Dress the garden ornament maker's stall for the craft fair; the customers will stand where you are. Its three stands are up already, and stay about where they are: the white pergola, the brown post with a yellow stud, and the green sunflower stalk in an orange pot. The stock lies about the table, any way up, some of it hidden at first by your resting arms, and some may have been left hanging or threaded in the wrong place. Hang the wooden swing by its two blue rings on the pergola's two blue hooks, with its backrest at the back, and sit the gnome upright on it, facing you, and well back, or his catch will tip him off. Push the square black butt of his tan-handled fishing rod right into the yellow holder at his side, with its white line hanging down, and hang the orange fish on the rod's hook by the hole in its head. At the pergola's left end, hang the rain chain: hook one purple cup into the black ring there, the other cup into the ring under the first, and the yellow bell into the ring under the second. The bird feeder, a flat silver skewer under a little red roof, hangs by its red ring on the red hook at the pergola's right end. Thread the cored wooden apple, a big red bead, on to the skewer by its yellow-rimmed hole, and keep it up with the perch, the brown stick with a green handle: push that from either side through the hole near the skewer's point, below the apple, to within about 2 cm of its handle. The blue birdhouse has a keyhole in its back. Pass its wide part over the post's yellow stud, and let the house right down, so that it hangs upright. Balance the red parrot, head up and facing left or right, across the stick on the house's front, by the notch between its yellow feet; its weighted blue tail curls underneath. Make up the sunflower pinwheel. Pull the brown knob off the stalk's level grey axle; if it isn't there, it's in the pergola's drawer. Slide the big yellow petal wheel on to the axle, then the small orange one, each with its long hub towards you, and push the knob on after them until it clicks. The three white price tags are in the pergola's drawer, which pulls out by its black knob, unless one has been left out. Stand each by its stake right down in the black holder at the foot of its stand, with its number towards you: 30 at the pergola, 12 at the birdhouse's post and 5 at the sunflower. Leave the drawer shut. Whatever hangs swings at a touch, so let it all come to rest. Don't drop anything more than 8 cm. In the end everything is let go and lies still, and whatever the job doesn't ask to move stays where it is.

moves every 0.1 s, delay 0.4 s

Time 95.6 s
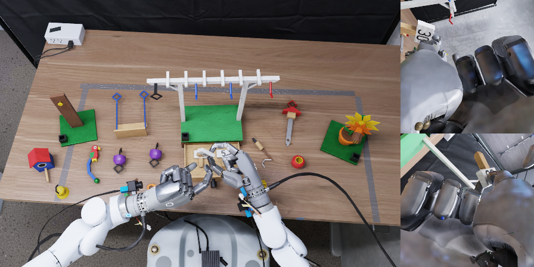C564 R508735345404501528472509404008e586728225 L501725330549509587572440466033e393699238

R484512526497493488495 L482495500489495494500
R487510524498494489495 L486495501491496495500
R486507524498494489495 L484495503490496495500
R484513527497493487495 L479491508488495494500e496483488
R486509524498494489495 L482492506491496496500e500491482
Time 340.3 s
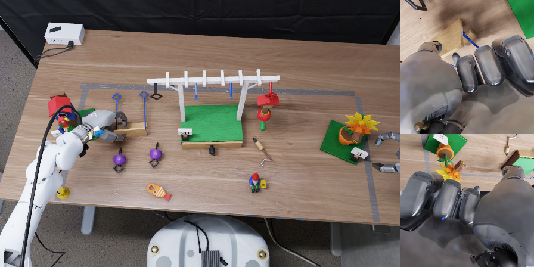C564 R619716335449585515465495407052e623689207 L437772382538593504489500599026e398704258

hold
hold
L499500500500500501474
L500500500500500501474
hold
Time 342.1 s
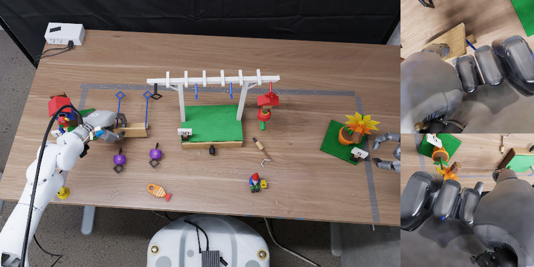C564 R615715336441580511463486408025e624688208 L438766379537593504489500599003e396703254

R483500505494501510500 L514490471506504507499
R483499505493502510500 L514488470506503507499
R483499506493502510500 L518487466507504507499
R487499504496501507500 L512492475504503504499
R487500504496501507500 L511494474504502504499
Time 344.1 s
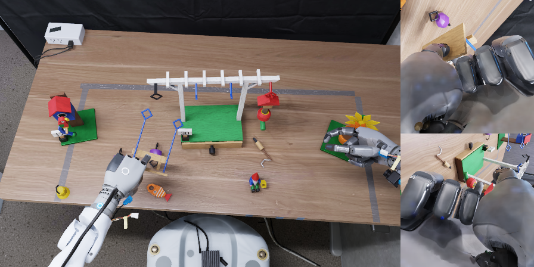C564 R585716344404528498482432429025e627691223 L462740334501588547524454586003e393685209

R472510498490503517500 L527490483512511507499
R472511498490503517500 L527490488513511508499
R472511497489503517500 L525492492513511508499
R472512496489503517500 L524492500513512507499
R472513496489503517500 L524492505513513506499
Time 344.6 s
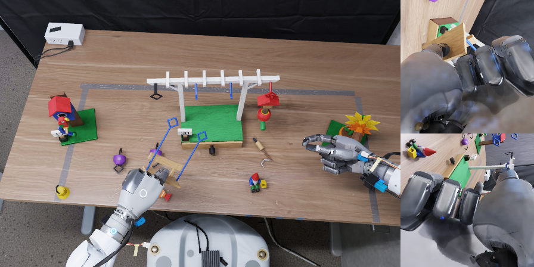C564 R571721344400498501501418443025e623698225 L475733325502574568546439565003e393682206

R472515494488503517500e483518495 L523493512514514506499
R472515493488503518500 L523494516514514506499
R472519490488503517500 L522493521514514506499
R471522488488503517500 L523492523514514506499
R471523486488503517500 L522492524515514506499
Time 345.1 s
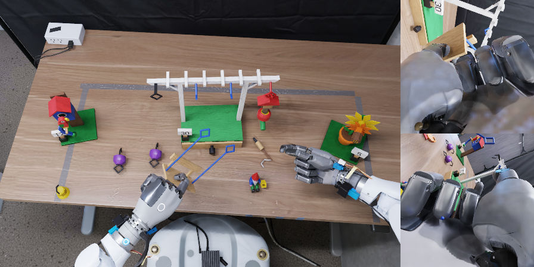C564 R558726342405469509524413458025e615708224 L488729324511556582564433537003e392685212

R471524485488503518500 L522492524515514506499
R471524485488503518500 L522492525514514506499
R471524485488504518500 L523491526514514506499
R471523485488504517500 L513493519509508503499
R472523485488503517500 L504495511504502500499
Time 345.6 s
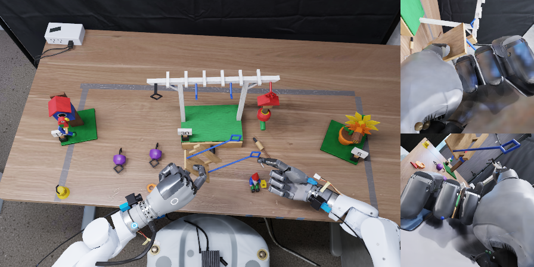C564 R544736337419445522549417472025e604717219 L500726332528538588576435504003e392694226

R483514491492501511500 L500498503
R485510493492502511500
R485508494491503514500
R480505496492502511500
R483498501496501505500
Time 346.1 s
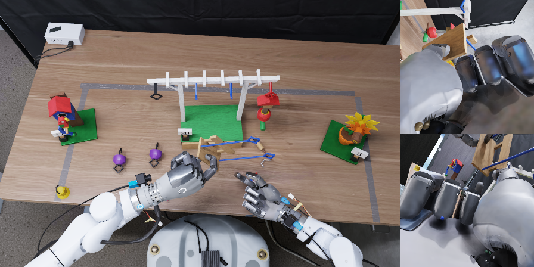C564 R532745331437431535568429482025e592722214 L506724338538528588578439486003e394700236

R487492504
R488493503
R490494503
R492494503
R493494503
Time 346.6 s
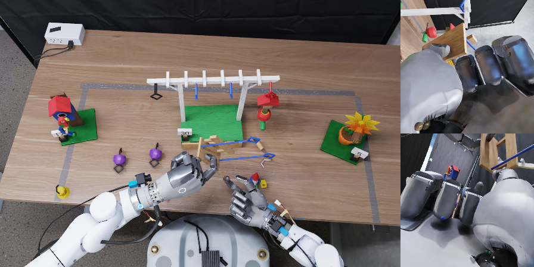C564 R525747330449427544577438486025e585724212 L506724338538528588578439486003e394701236

R492494503
R492495503500500502500
R494496502
R497498501
hold
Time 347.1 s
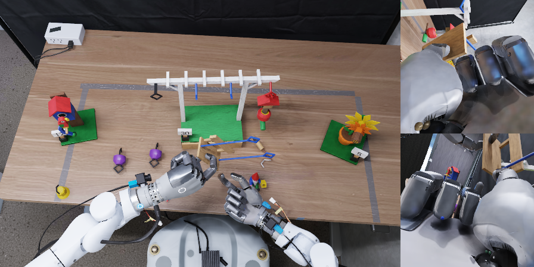C564 R521744332449427544577438486025e583725212 L506724338538528588578439486003e394701236

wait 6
R494495503500499503500
R488490506501498506500
R484487508501497507500
R484487509501497507500
R488488507501498505500
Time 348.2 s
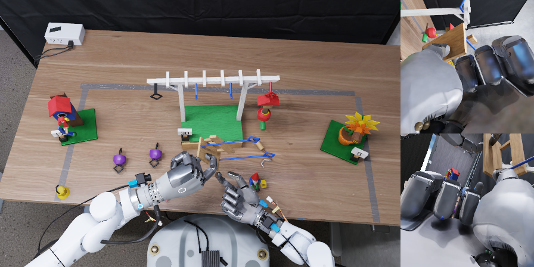C564 R519743332451425544579440486025e581726214 L506724338538528588578439486003e394701236

R491489506
R493490505
R494488504
R494488504
R494488505
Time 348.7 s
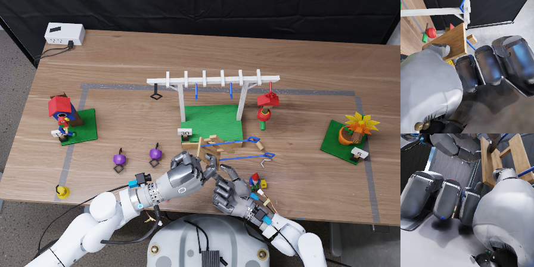C564 R513738336456420542584448488025e578728219 L506724338538528588578439486003e394701236

R497492503
R499496501
hold
hold
R500499499500500500474
